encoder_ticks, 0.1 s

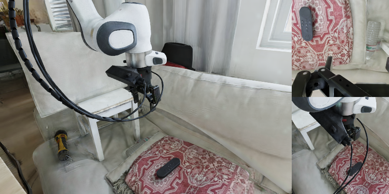R joints -2 39 -6 -121 13 161 -10, 562 -89 346, 3 1 -100, 17 99 2, 88. Camera 149 -442 668, 69 57 -46, 60 -79 -8
2023,2487,1979,674,2196,3882,1932,88

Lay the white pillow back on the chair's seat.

2133,2379,1926,619,2158,3801,2058,88
